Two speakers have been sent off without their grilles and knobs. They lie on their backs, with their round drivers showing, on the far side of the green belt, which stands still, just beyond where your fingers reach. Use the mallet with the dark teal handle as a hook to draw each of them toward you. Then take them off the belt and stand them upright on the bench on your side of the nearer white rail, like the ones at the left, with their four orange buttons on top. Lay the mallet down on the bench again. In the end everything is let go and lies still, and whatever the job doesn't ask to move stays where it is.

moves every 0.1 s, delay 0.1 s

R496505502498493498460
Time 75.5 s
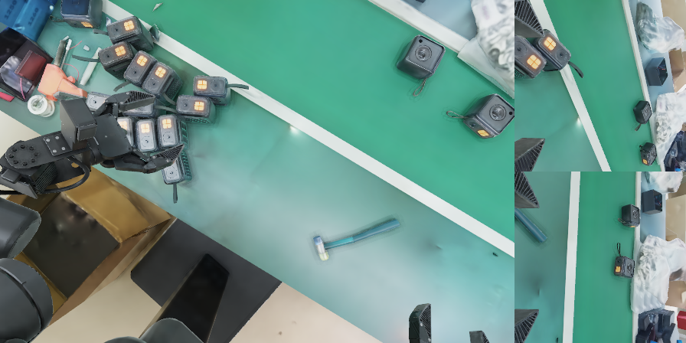C589 R595632189537558572589501454108e508617100 L459633282570559541552498414108e377594182

R492510505496485497460
R489516504495482498460
R489515504495482497463
R489515503495483497478
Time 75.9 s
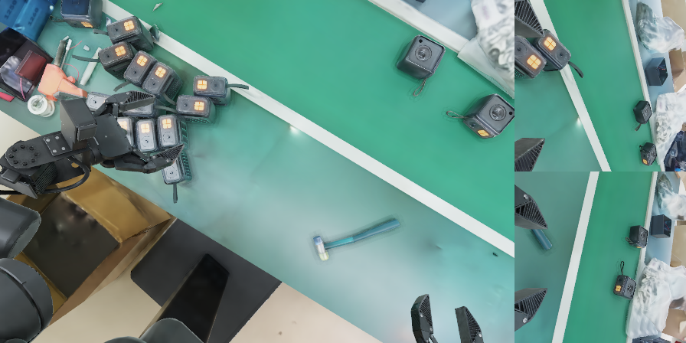C589 R591636191523560576597494476062e513612093 L459633282570559541552498414108e377594182

R489515504495483497488e523482480
R489516504495482497500e525482483
R489516503494482497500
R490515503494483497500
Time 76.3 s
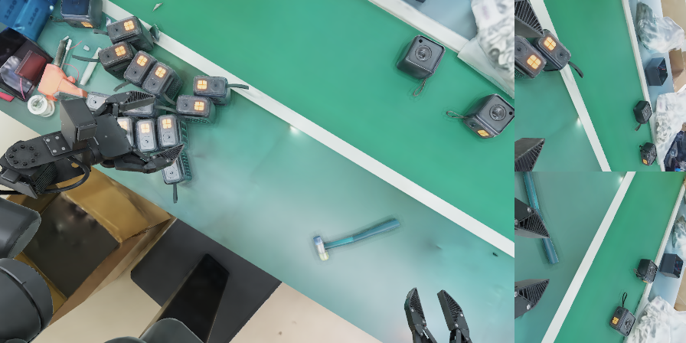C589 R587641193506565576599488502050e521606086 L459633282570559541552498414108e377594182

R490514504495482497500
R490514504495482497500
R490514504495483497500
R490513505495482497500
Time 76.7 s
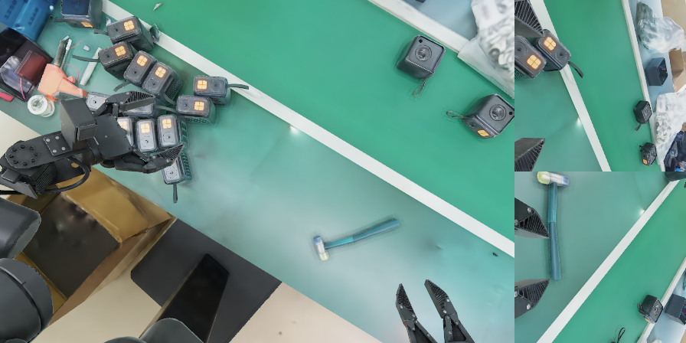C589 R582647196488571570594485531050e533600084 L459633282570559541552498414108e377594182

R491513505495482497500
R492512505496483496500
R491513505496482496500
R490513504495482497500
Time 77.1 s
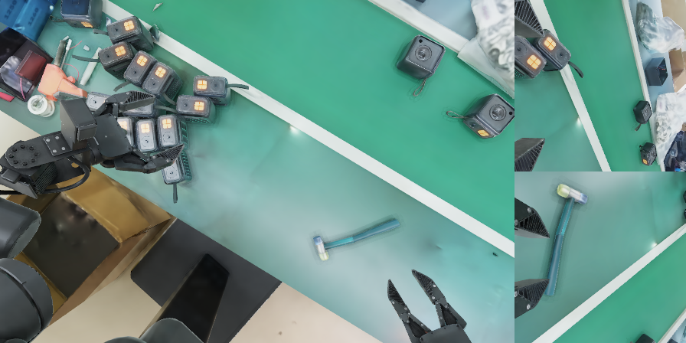C589 R578652198477575562583482552050e543597086 L459633282570559541552498414108e377594182

R491512504495483497500
R491512505495482496500
R492512505495482496500
R492512505496482496500
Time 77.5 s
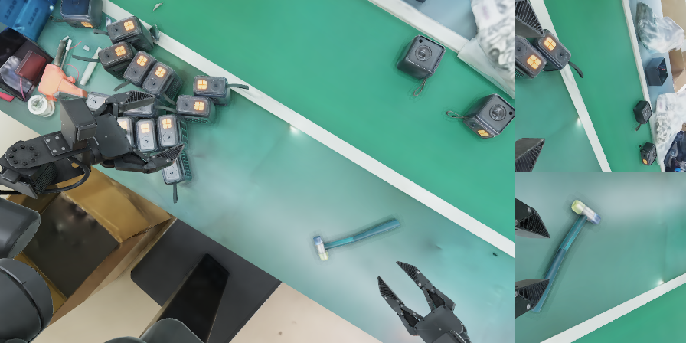C589 R574658200465581547563483576050e554594092 L459633282570559541552498414108e377594182

R492512505496482496500
R492511505495483497500
R493510506495483497500
R492510507496483496500
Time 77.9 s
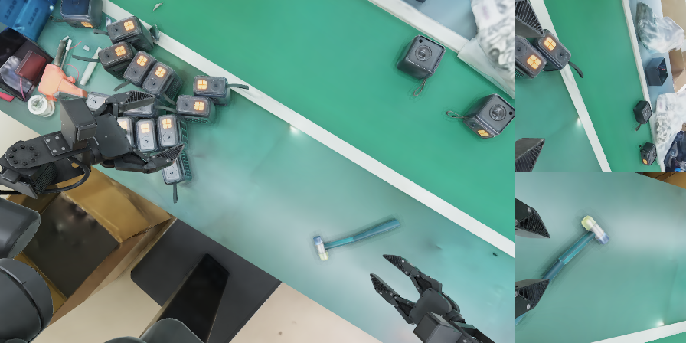C589 R570663201459586531541487590050e561596101 L459633282570559541552498414108e377594182

R491511508497483496500
R491511508496482497500
R492511507496482497500
R492510508497483496500
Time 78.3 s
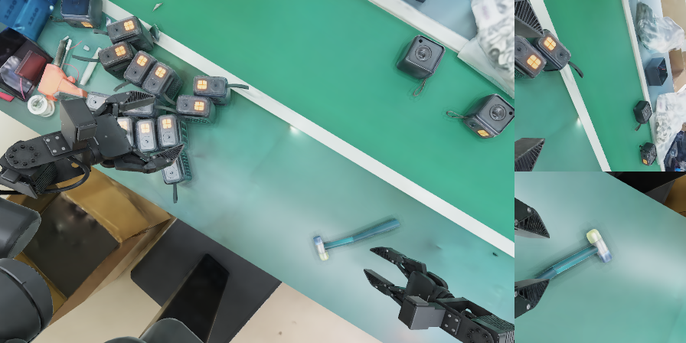C589 R567667203458589517519490598050e564599111 L459633282570559541552498414108e377594182

R492510507496483496500
R492509507496484497500e511499528
R494508507497487498500e511495524
R497506504497489498500
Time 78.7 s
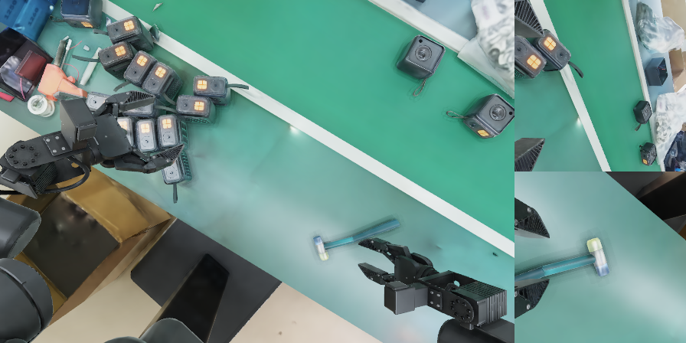C589 R563671205459591503496495600050e567601121 L459633282570559541552498414108e377594182

R498503502498494498500
R498503502499495499500
R497504501499493499500e507493510
R496505502498493499500e509492512
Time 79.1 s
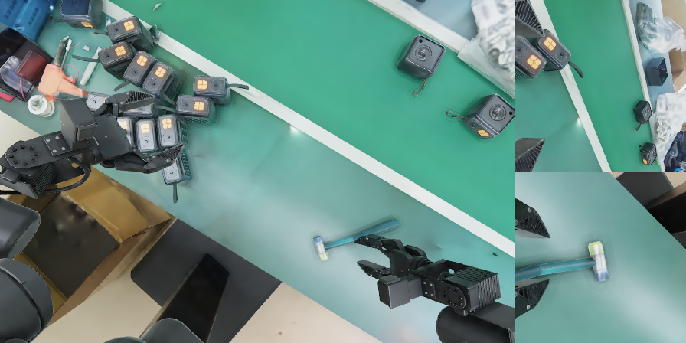C589 R562673205461592497486497599050e568600126 L459633282570559541552498414108e377594182

R499504503498493498500
R498504503498493498500
R498502502499496499500
Re505494503
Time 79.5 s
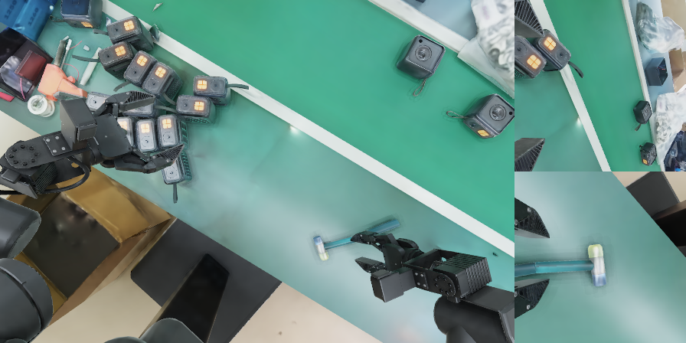C589 R561675206463592492478500598050e570598130 L459633282570559541552498414108e377594182

Re505494501
R502500499
hold
hold
